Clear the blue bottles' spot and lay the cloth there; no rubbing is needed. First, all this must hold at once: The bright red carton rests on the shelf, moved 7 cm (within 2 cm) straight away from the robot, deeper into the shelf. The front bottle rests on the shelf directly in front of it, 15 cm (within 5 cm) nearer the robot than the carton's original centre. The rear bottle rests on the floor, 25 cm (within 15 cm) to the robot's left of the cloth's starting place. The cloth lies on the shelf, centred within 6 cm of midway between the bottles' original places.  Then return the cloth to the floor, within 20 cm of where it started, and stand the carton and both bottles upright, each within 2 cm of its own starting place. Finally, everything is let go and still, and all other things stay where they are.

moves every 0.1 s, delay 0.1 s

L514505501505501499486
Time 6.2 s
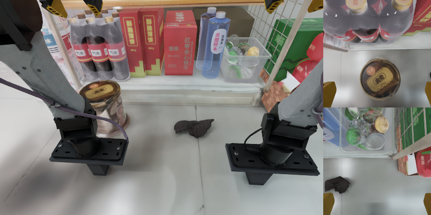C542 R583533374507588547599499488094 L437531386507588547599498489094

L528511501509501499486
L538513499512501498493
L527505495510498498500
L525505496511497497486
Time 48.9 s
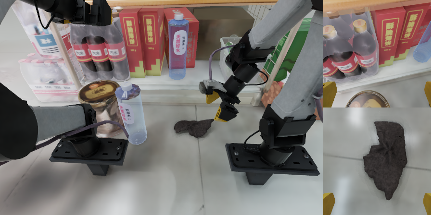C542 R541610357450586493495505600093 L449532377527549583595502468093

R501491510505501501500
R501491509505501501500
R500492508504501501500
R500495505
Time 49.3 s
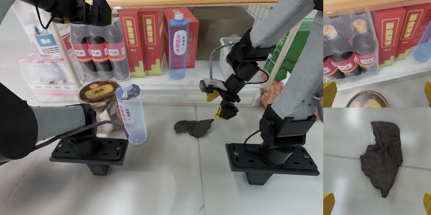C542 R542608359450586496496502600093 L449532377527549583595502468093

R500498502
hold
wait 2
R492513500500502501500
R486526500500504501500
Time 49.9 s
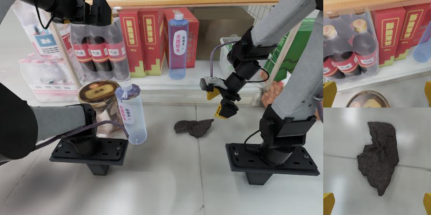C542 R542608361450586499497500600093 L449532377527549583595502468093

R487528492496504501500
R484538478489506501500
R482542482491507501500
R485536481490506500500
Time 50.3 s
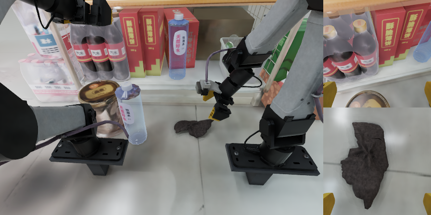C542 R538615365448585507500492600093 L449532377527549583595502468093

R487534477488506500500
R488532482491506499500
R488532481492505499500
R491530479491504498500
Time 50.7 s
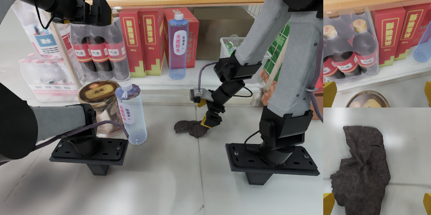C542 R533623365447585508504494600093 L449532377527549583595502468093

R494527480491504498500
R496524482492503497500
R498519481492502497500
R499518482493501497500
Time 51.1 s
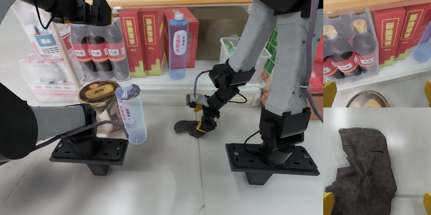C542 R530628364447585507507496600093 L449532377527549583595502468093

R499518484494501497500
R498519484494501497500
R498518484495501497500
R498518485495501498500
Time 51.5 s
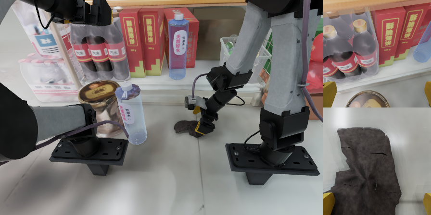C542 R529630363447585506507497600093 L449532377527549583595502468093

R500515484494501497500
R502513482493501497500
R502511483494500497460
R502511484495500497460
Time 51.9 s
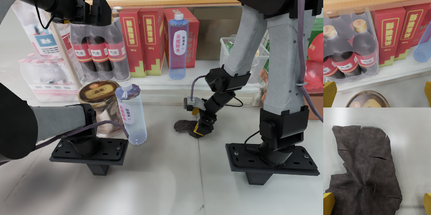C542 R528632363447585507508497600083 L449532377527549583595502468093

R502511484495500497460
R503512484495500497460
R506514483494501495460
R506512485495501495471
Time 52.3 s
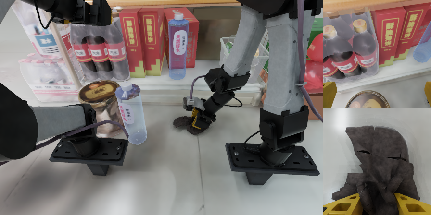C542 R527631363445584506507498600030 L449532377527549583595502468093

R506511486495501496471
R506510487496500496471
R506510488496500496490
R506509488496500496490
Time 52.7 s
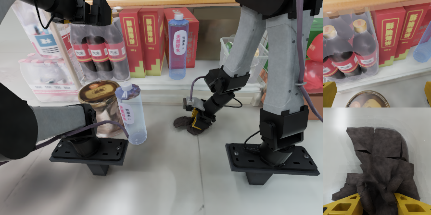C542 R527632363446584506508498600029 L449532377527549583595502468093

R506509488496500496490
R506509488496500496490
R506509488496500496490
R506509488496500496490
R506509488496500496490
R506509488496500496490
R506509488496500496490
R506509488496500496490
R506509488496500496490
R506509488496500496490
R506509488496500496490
R506509488496500496490
R506509488496500496490
R506489488496501496490
R507469489497503497490
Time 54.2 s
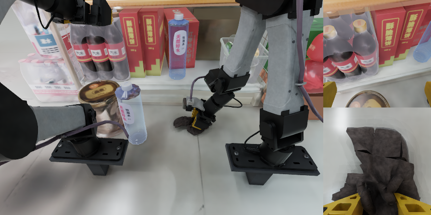C542 R527632362446584505508499600029 L449532377527549583595502468093

R509456497500510498490
R505446515507517503490
R506450519506523504482
R509457514503526505488
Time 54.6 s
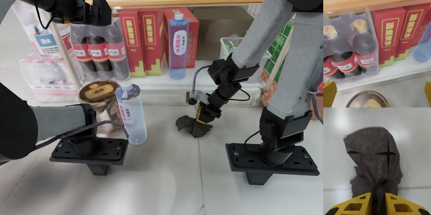C542 R530620359451587507517501599013 L449532377527549583595502468093

R512461513502528505488
R512461513502529505488
R512461514502529505490
R513461514502530505490
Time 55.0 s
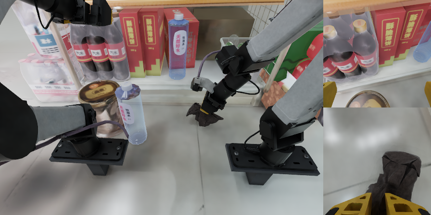C542 R533608361453586521541500591012 L449532377527549583595502468093

R513463517503530505490
R513463521504530505490
R513464526504530505490
R512463531505530505490
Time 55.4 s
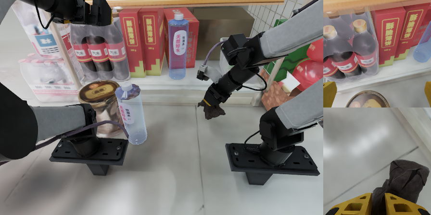C542 R536601362460586533565501576012 L449532377527549583595502468093

R510462539508530505490
R510465541508530505490
R510470546509530504490
R509474551509530504490
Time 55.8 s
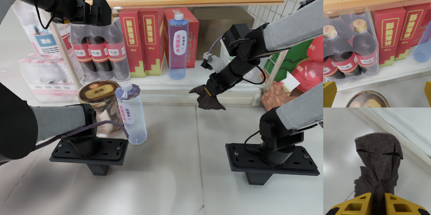C542 R539595370470584545584501555012 L449532377527549583595502468093

R509480553508529503490
R507483554508528503490
R505483541507521503490
R505482542508520503490
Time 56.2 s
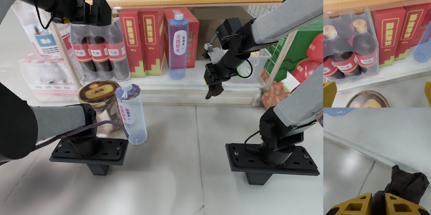C542 R541594384483583553595500530012 L449532377527549583595502468093

R506480550509520502490
R505481552510519502490
R508483553509517501490
R510484554508516500490
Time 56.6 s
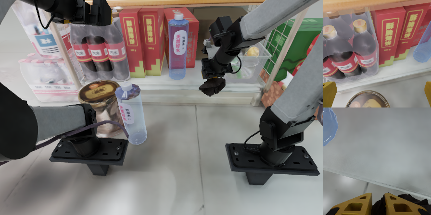C542 R541595394491582557599501514012 L449532377527549583595502468093

R508484558508514500490
R508482548509511501490
R509482548510510501490
R510479552511510501490
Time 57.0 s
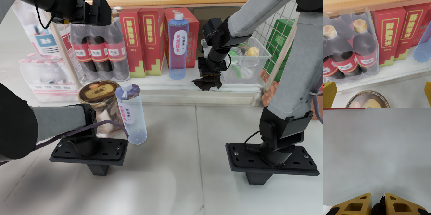C542 R541599404497584555600500505012 L449532377527549583595502468093

R511481555511510500490
R514481552511510500490
R515479550513510500490
R515481546514509501490
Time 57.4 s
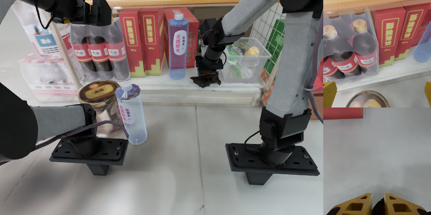C542 R540601409499585553600499503011 L449532377527549583595502468093

R514484542514509501490
R513487539513508501490
R513489538513508501490
R513493526508507500500
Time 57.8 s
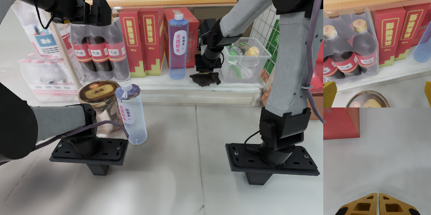C542 R541601417500581559600500499000 L449532377527549583595502468093

R509498513504504500500
R507500511503503500500
R500500500500500500500
R500500500
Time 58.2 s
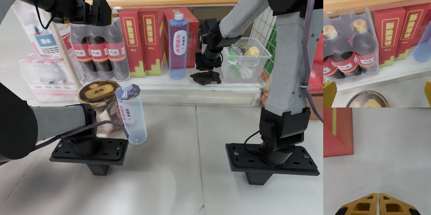C542 R542601420502578562600500497000 L449532377527549583595502468093

hold
R502499501
R502499501
R502499501
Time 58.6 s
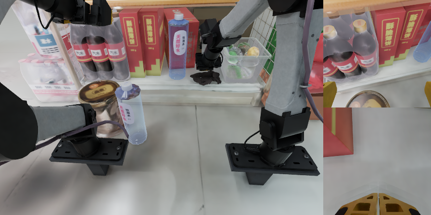C542 R542601420502578562600500497000 L449532377527549583595502468093

R502499501
R502499501
R501499501
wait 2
R500482497500501500500
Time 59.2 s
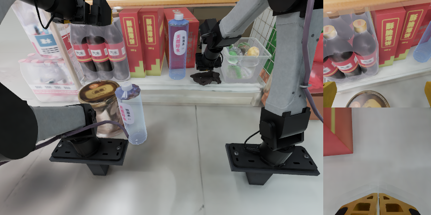C542 R542601420502579562600500497000 L449532377527549583595502468093

R500466492499502500500
R499458482499503501500
R498449482504504503500
R495448482506504503500
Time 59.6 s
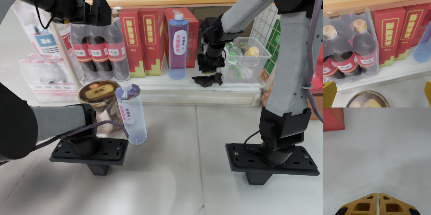C542 R544599412505586551600497495000 L449532377527549583595502468093

R496459475503504503500
R498471467500504502500
R499478464499503502500
R499483472
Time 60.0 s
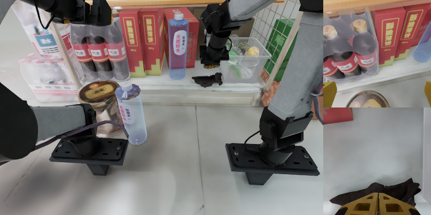C542 R543589402505587548600498493000 L449532377527549583595502468093

R500485477501502501500
R502488478499502501500
R502489480
R501489484501501502500
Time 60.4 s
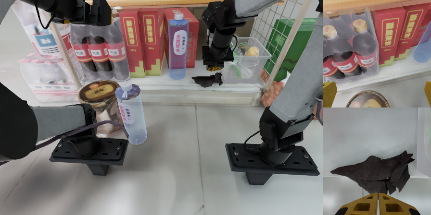C542 R544587393506590543600498491000 L449532377527549583595502468093

R500490486
R500491488501500502500
R499492489
R498492490501500502500
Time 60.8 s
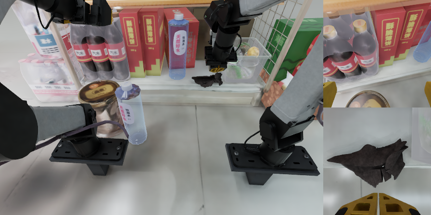C542 R545585388507591541599497490000 L449532377527549583595502468093

R497492490
R497492490501499502500
R497492493502499502500
R496493495503499503500
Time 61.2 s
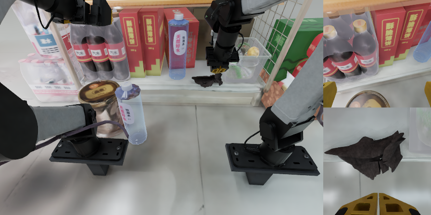C542 R546585385507592539599497489000 L449532377527549583595502468093

R496494497503499503500
R496494498503499503500
R496494499503499502500
R496494499503499502500
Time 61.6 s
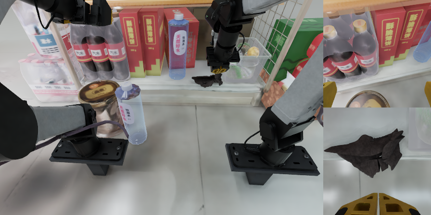C542 R546585385507592539599497489000 L449532377527549583595502468093

R496495499503499502500
R497497500
R498499500
hold
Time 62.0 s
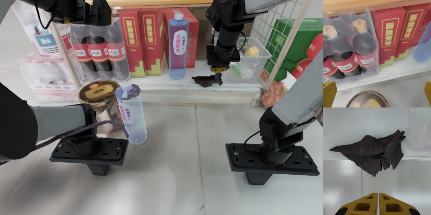C542 R545583384505591541599499490000 L449532377527549583595502468093

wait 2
R499500500499493498514
R499500499498486497506
R498500499497479495500
R499500499497475494500
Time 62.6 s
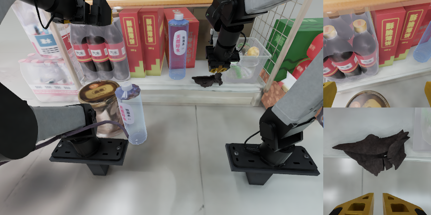C542 R544583384503591541600498497005 L449532377527549583595502468093

R499500499496474494506
R500500500496473493506
R501499501497473494506
R500498504497473494500
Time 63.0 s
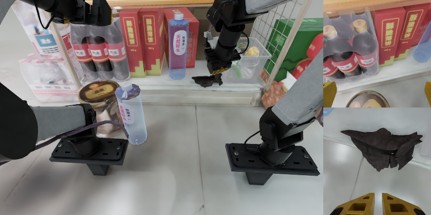C542 R544584382499593537597493521007 L449532377527549583595502468093

R500498505497473494506
R499498507497473494500
R499499507497473494506
R499500507497473494505
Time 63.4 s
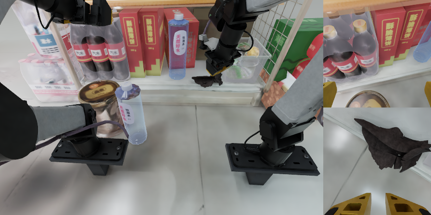C542 R544584381495594533588489546014 L449532377527549583595502468093

R499500508497473494507
R500500508498473494505
R500500509498473494509
R500501509498473494507
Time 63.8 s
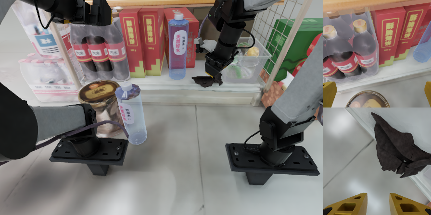C542 R544585381492596528573486567024 L449532377527549583595502468093

R500502510497474494512
R501503511497474494509
R502505514498474494521
R503507517499473493517
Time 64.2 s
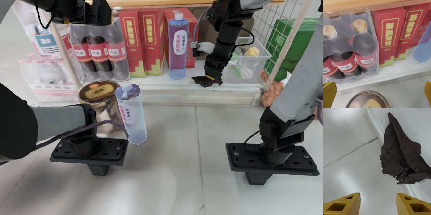C542 R544586382492597523553485583041 L449532377527549583595502468093

R503509517499475493528
R504509518500477494521
R504508518500481495510
R504504516501487496500
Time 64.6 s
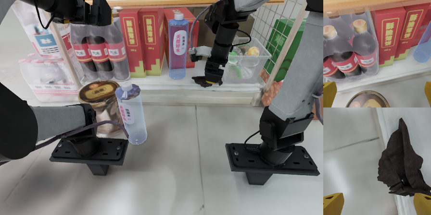C542 R544589385492598520531484594073 L449532377527549583595502468093

R504503515501489497521
R505503515501490497521
R505505516501489496510
R505506516500489496500
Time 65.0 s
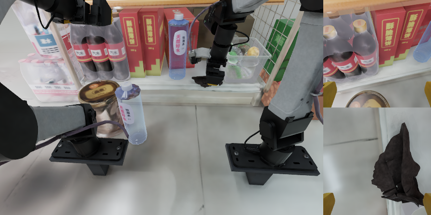C542 R544591388492598519520483596093 L449532377527549583595502468093

R506505516500490496500
R506503514501493497500
R506501512501496497500
R506501510501498498500
